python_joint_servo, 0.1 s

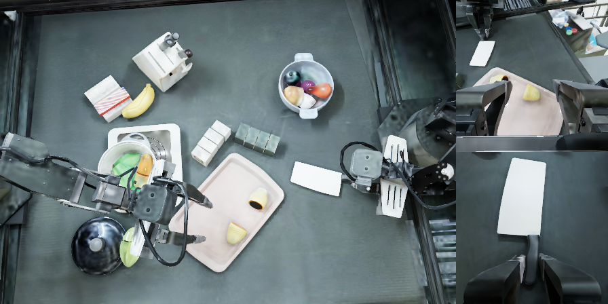R joints 53 -22 75 -45 39 103, -61 -309 16, 18 42 -89, 96 -25 8, 15. L joints -16 1 38 -1 -8 1, -137 9 153, -25 -83 -50, -96 29 -1, 48. Camera -213 -29 798, 29 -2 -96, -8 -100 -1
right.servo_j([0.918, -0.392, 1.303, -0.778, 0.688, 1.800])
right.gripper.move(0.015)
left.servo_j([-0.276, 0.018, 0.659, -0.013, -0.142, 0.013])
left.gripper.move(0.048)

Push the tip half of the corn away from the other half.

right.servo_j([0.924, -0.378, 1.304, -0.785, 0.689, 1.812])
right.gripper.move(0.000)
left.gripper.move(0.049)
